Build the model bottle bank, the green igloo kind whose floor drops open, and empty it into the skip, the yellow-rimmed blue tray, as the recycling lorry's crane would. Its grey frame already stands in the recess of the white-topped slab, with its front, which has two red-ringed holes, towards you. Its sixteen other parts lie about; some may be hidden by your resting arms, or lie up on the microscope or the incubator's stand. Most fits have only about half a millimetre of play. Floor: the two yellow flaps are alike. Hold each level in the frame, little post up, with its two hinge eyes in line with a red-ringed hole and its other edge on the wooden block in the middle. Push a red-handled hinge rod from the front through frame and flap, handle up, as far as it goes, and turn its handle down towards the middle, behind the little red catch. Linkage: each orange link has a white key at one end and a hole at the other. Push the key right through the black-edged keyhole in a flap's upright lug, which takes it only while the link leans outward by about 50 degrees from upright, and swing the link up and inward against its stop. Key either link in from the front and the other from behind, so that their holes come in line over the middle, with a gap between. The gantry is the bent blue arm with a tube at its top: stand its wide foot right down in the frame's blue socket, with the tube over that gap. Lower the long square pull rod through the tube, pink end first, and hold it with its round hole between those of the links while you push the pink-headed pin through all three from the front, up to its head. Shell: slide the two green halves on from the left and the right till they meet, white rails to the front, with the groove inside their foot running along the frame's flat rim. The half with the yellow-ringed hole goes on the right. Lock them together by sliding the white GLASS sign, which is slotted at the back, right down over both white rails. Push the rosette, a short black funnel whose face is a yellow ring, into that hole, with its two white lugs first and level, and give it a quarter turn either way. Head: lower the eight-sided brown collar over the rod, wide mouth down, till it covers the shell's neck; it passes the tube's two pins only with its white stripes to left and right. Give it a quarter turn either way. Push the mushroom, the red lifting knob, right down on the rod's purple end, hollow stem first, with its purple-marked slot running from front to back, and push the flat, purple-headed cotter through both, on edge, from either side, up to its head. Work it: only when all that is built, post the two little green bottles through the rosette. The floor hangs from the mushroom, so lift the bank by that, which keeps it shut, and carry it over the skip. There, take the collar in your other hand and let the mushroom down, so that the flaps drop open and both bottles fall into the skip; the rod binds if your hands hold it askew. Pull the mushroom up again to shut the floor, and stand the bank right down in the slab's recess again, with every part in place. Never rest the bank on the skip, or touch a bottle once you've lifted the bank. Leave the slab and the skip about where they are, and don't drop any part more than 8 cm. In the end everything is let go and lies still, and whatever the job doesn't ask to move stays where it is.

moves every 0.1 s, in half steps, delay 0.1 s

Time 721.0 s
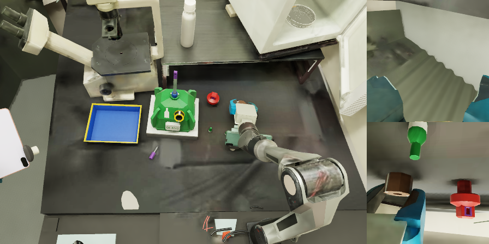C562 R567705383508562578400502509040 L376670317464582543523553418025

R500498500500500500488
R500500500500500500494
R499498502500500500494
R499498502500500500494
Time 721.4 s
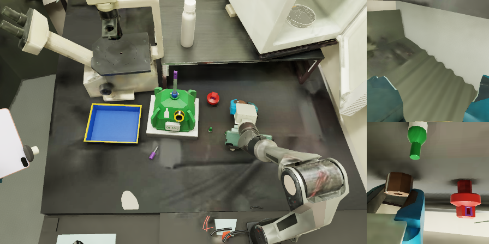C562 R567705383508562578400502509037 L376670317464582543523553418025

R499498502500500500504
hold
hold
R496498502
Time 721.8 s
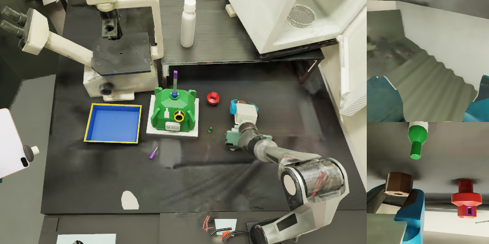C562 R567705383508562578400501510037 L376670317464582543523553418025

R496498502
R496498502
R496500502
R496498502
R496498502
R496498502
R496498502
R494500501
R496494502
R495490504
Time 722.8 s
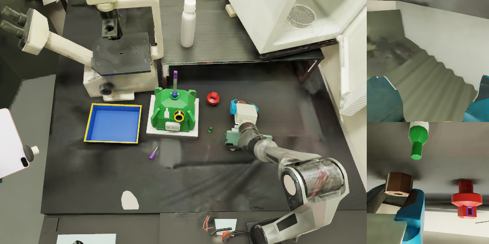C562 R568705383509562578400502510038 L376670317464582543523553418025

R495480504
R493470503
R470440479506488506500
R448414459512480512500
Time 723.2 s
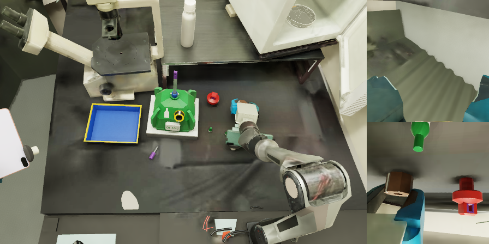C562 R567702382508563578400501510038 L376670317464582543523553418025

R431406436514472516500
R422414424512468515500
R418422416512466512500
R415426413510464511500
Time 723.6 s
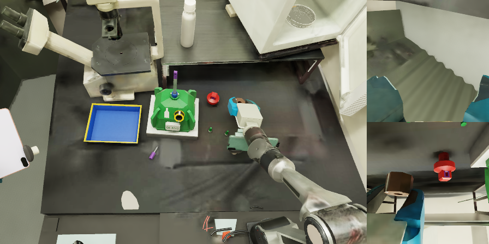C562 R558686373493556583400493497038 L376670317464582543523553418025

R417424414510464506500
R419422415510462504500
R421414423509462496500
R422410429508462491500
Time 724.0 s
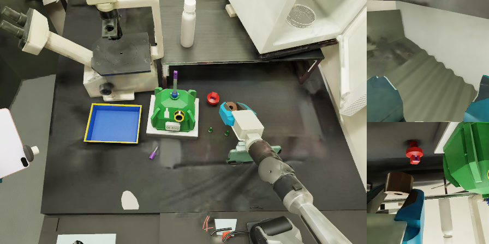C562 R546672360474548583404488476038 L376670317464582543523553418025

R430396445506468490500
R441382462507472488500
R449374480507476488500
R448372489507478488500
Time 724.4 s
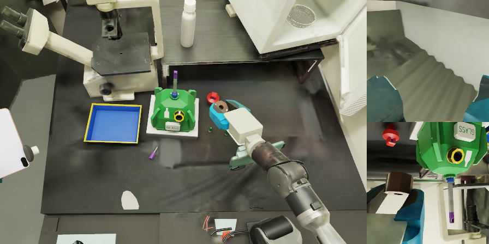C562 R534655352460547579410494458038 L376670317464582543523553418025

R445374501507480488500
R444384515503482488500
R436398531498482487500
R429406539496482488500
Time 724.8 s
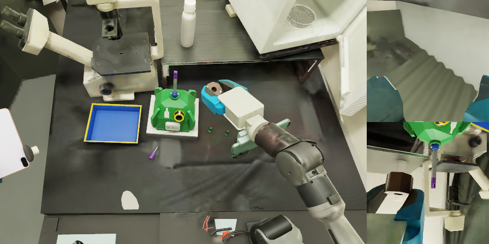C562 R525632353454546576415501447038 L376670317464582543523553418025

R426434544493484489500
R428458545493484489500
R432476545490486489500
R455492531494490491500
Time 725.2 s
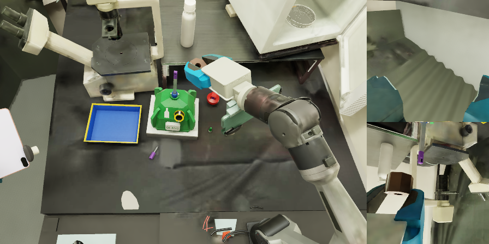C562 R513620361449550570420503440038 L376670317464582543523553418025

R458508526491492492500
R458518523490492494500
R457522525489492495500
R460520523490494496500
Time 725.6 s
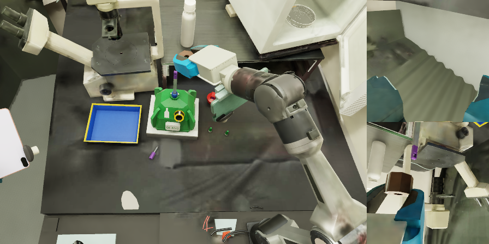C562 R506621366448556565423503437038 L376670317464582543523553418025

R465516518490494496500
R471510513492496498500
R479508508494496499500
R486510503
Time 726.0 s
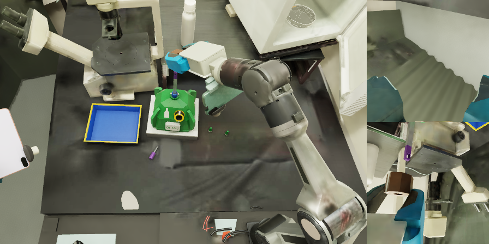C562 R502624369448560561424502435038 L376670317464582543523553418025

R493514500
R493518500
R493520500
R493514500
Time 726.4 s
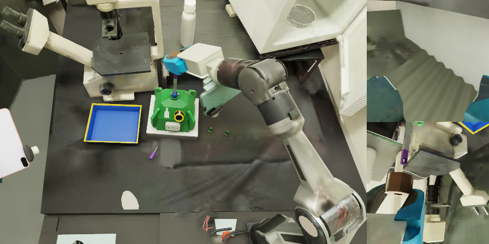C562 R501627369448561559425500434038 L376670317464582543523553418025

R494502501
R496494500
R497486498
R497486498
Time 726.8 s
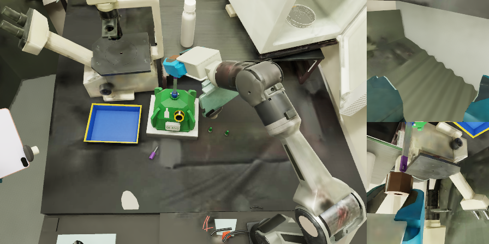C562 R501630369448562559425500434038 L376670317464582543523553418025

R495486497
R495488497
R497486498
R497486498
R497486498
R497488498
R497488498
R495486497
R495486497
R497486498
R497486498
R497488498
R497486498
R497486498
R497486498
R497486498
R497486498
R497488501
R497492501
R497494501
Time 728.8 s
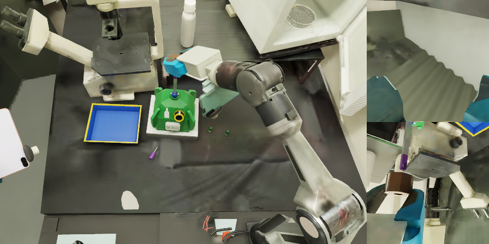C562 R501629369448561559425500434038 L376670317464582543523553418025

R498494499
R498494499
R498494499
R498496499
R498496499
R498506499
R497518498503498499500
R497528498
R497532498502496501500
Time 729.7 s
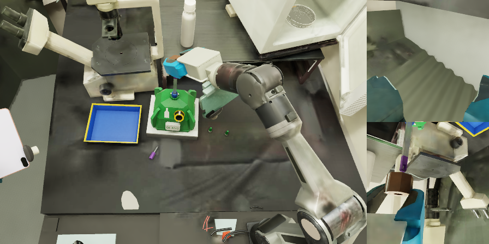C562 R501630369448561560425501434038 L376670317464582543523553418025

R495532497
R495528497503494502500
R499516502
R502508504
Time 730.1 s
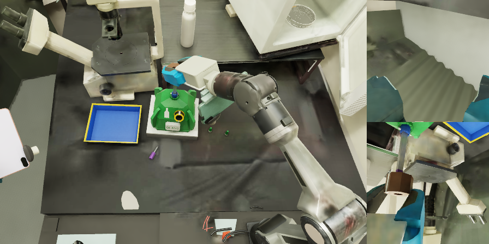C562 R499637368446561558427501432038 L376670317464582543523553418025

R504506505
R505506503
R505510503
R504510505
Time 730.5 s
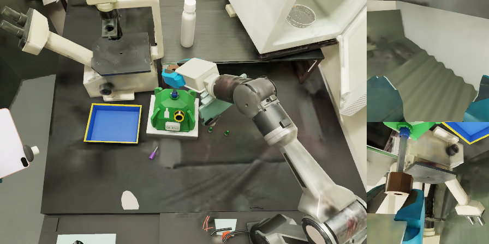C562 R499638368445560558428501431038 L376670317464582543523553418025

R502512504
R502512504
R503510502
R503506502
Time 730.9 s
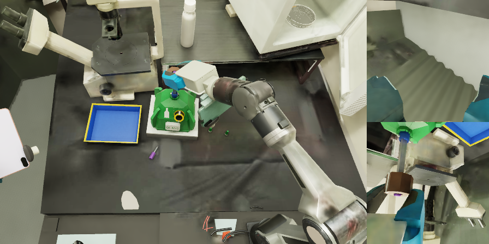C562 R499641368445560558428501431038 L376670317464582543523553418025

R503500502
R502498504
R502496504
R503498502
R503498502
R503498502
R503498502
R503498502
R502498504
R502498504
R502498504
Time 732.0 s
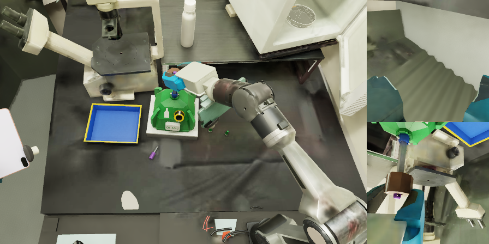C562 R499641368445560558428501431038 L376670317464582543523553418025

R502498504
R502512504
R502526504
R501538503
R502544501
R502542501
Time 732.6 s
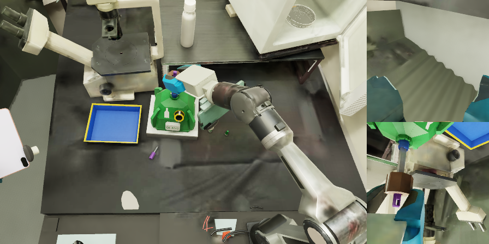C562 R500646368445560558427501431038 L376670317464582543523553418025

R499538502
R501524503
R501520503
R499520502
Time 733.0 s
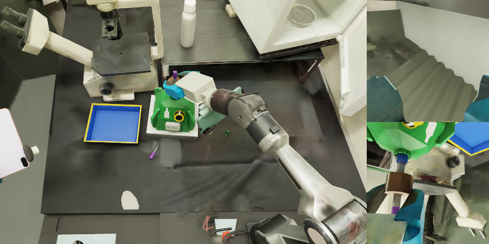C562 R500652368445560558428501431038 L376670317464582543523553418025

R500522500
R500520500
R500516500
R500514500
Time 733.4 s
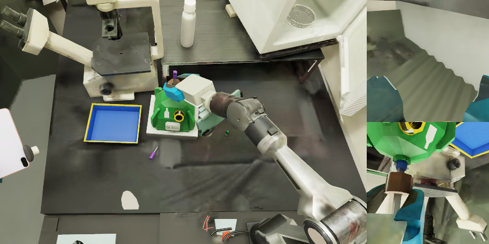C562 R500655368445560559427501431038 L376670317464582543523553418025

R500514500
R500516500
R500516500
R500516500
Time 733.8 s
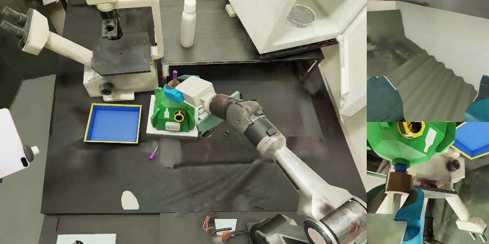C562 R500657368445559559428501431038 L376670317464582543523553418025

R500512500
R499510502
R499508502
R500508500
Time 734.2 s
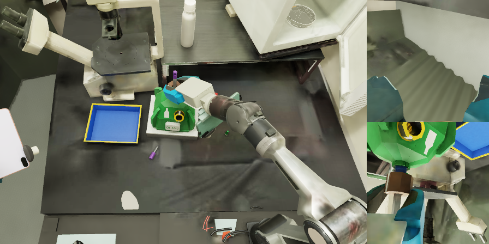C562 R500657368445559559428501431038 L376670317464582543523553418025

R500508500
R500508500
R500508500
R500508500
R500508500
R500508500
R500508500
R500508500
R500506500
R500504500
R499504502
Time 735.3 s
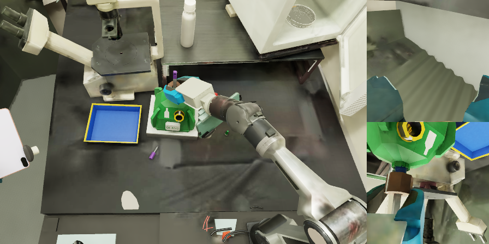C562 R500658368445559559428501431038 L376670317464582543523553418025

R499504502
R499504502
hold
hold
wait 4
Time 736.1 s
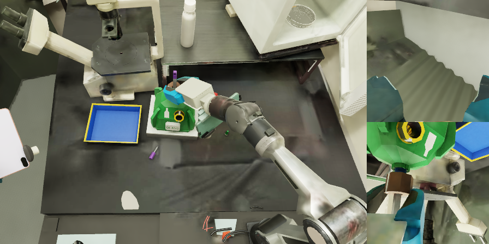C562 R500658368445560559428501431038 L376670317464582543523553418025

hold
R502498501
R502496501500502500500
R502496501
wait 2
R498496499
R498496499
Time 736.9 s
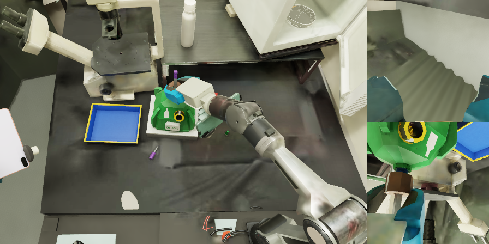C562 R500658369446560559427501432038 L376670317464582543523553418025

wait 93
R500502500
R500504500
R500506500
R500510500
R500512500
R501512503
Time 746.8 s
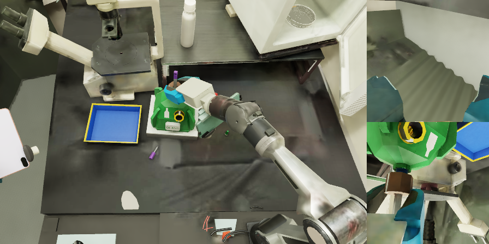C562 R500659369446560559427501432037 L376670317464582543523553418025

R500512504
R498510503
R498512503
R497512505
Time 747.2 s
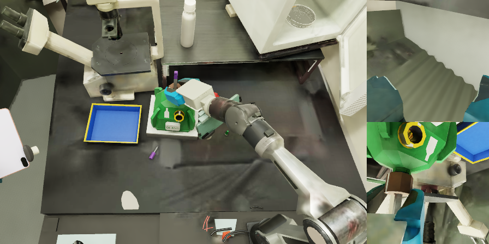C562 R500660368446560559427501432037 L376670317464582543523553418025

R500514504
R500516504
R500514504
R500512504
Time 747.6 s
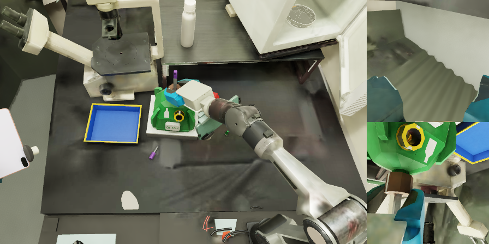C562 R500661368446560559427501432037 L376670317464582543523553418025

R499508506
R499508506
R500508504
R500508504
R497508505
R497508505
R500508504
R500508507
R500508507
R500508504
R500508504
R499510506
R499512506
R499512506
R499510506
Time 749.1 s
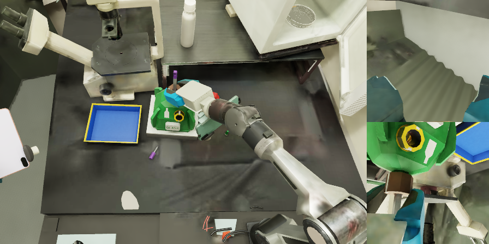C562 R500662368446560559427501431037 L376670317464582543523553418025

R499510506
R500510504
R500510504
R499510506
R499508506
R499508506
R499508506
R499508506
R499508506
R499508506
R499508506
R500500504
R500494504
R500488504
R498480503
R498478503
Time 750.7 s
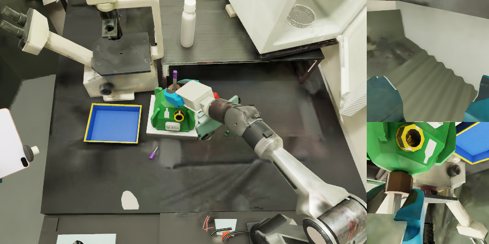C562 R500661368446560559427501431037 L376670317464582543523553418025

R498476503
R499484502
R499490502
R499494502
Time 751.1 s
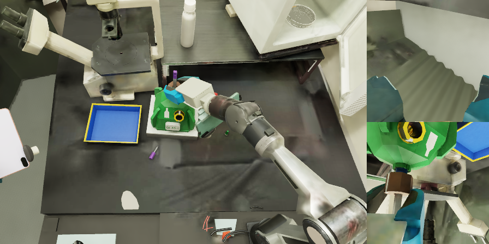C562 R500658369446560559427501432037 L376670317464582543523553418025

R499496502
R499496502
R499496502
R499496502
R499496502
R499496502
R499496502
R499496502
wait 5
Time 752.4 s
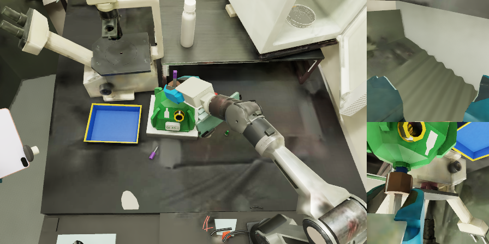C562 R500658369446560559427501432037 L376670317464582543523553418025

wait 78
R501504498
R501506498
R501508498498498499500
R502510497
R500510496
R500510496
R502510497
R502510497
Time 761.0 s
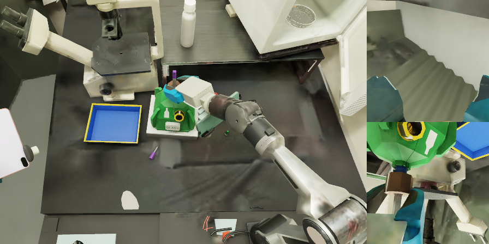C562 R500658369445560559427501431037 L376670317464582543523553418025

R502512497
R502512497
R502510497
R502510497
R502512497
R502512497
R502510497
R502512497
R502512497
R502510497
R502510497
R502512497
R502512497
R502512497
R502510497
R502512497
R502510497
R502510497
R501510498
R501508498
R501508498
R501508498
R503508499
R503508499
R501508498
R503508499
R503510499
R503508499
R503508499
R503508499
R503508499
R503508499
R503508499
R503508499
R501506498
hold
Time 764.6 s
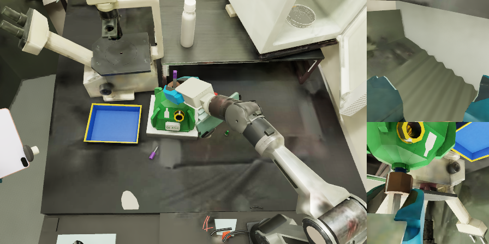C562 R500659369445560558428501431037 L376670317464582543523553418025

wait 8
R500502500
R500504500
R500508500
R500508500
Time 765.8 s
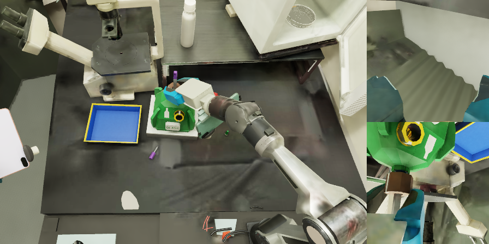C562 R500660368446561558428501431037 L376670317464582543523553418025

R499506502
R500504504
R500506504
R498508503
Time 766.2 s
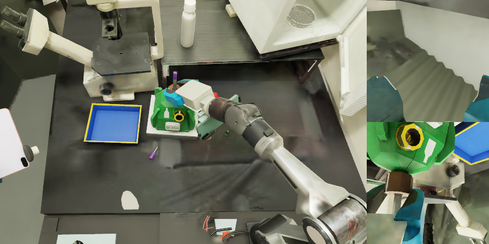C562 R500661368446561558428501431037 L376670317464582543523553418025

R500508504
R498510503
R498508503
R500504504
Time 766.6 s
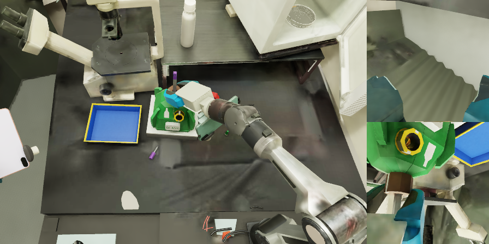C562 R500663368445561558428501431037 L376670317464582543523553418025

R499502502
R499504502
R499504502
hold
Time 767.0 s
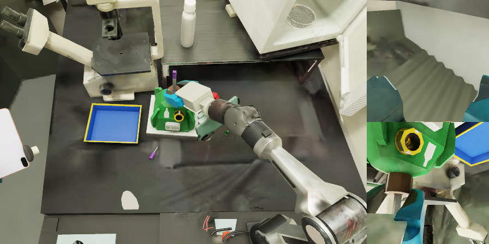C562 R500663368445560558428501431037 L376670317464582543523553418025

hold
hold
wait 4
R501502503500506500500
R501500503499510502500
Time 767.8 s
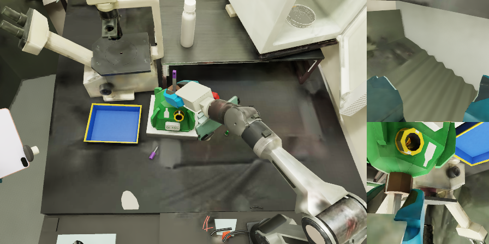C562 R500663368445560558427501431037 L376670317464582543523553418025

R502500504499516502500
R503502502500518500500
R503502499498518499500
R504504500498518499500
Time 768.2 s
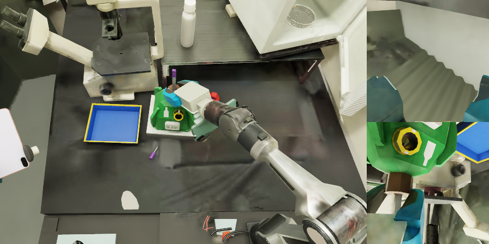C562 R500663369450560563422501437037 L376670317464582543523553418025

R504504500497518501500
R504504500499518502500
R504502500500520500500
R505502503498520499500
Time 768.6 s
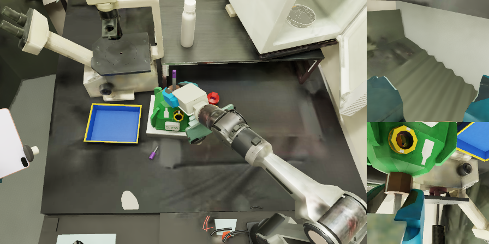C562 R500663369456560567417501445037 L376670317464582543523553418025

R507502504498520499500
R509502505498520499500
R509502505497524501500
R509502505498526499500
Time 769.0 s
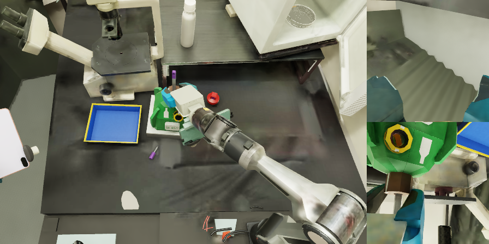C562 R500663369463560571412501453037 L376670317464582543523553418025

R511502505498530499500
R511502505500532500500
R511502505500536500500
R513502506500538500500
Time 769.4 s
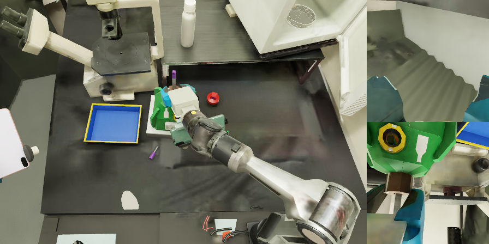C562 R500663369473560575406501466037 L376670317464582543523553418025

R514500504500540500500
R514500504499540502500
R514500504499542502500
R514500504500542500500
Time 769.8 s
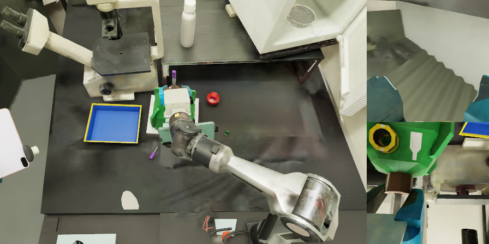C562 R501663369489560579401501485037 L376670317464582543523553418025

R512500503500534500500
R512500503502524501500
R511500502502514501500
R511500502502510501500
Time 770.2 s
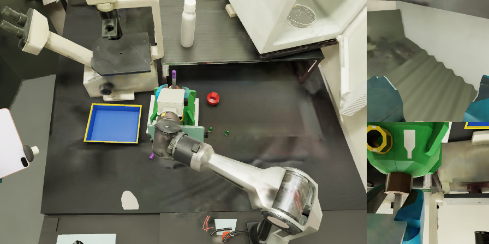C562 R501663369501560580400500500037 L376670317464582543523553418025

R508500502501508498500
R508500502501506498500
R510500504
R508500502
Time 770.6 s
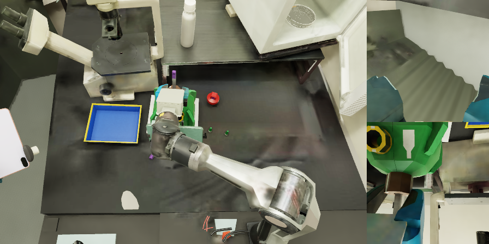C562 R501663369502560580400500502037 L376670317464582543523553418025

R508500502
R508500502
R508500502
R508500502
R506500501
R506500501
R508500502
R506500501500504500514
R506500501500504500513
R506498501500504500508
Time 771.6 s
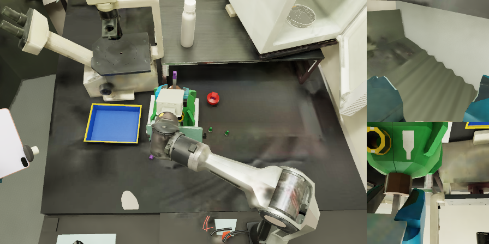C562 R501664369502561580400501502045 L376670317464582543523553418025

R509490501
R509484501
R508484502
R508480502
R508478502
R508474502
R509472501
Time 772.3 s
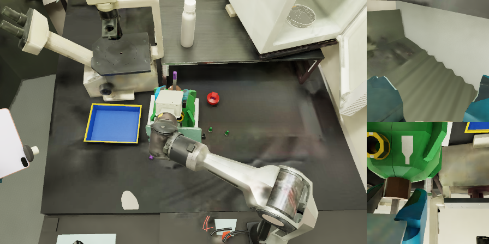C562 R501665369502561579400501502049 L376670317464582543523553418025

R511474502
R511476502
R511478502
R511478502
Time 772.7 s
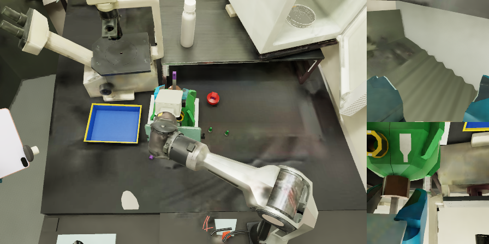C562 R500664369502561579400500502049 L376670317464582543523553418025

R511478502
R511478502
R511478502
R511480502
R509486501
R507488500
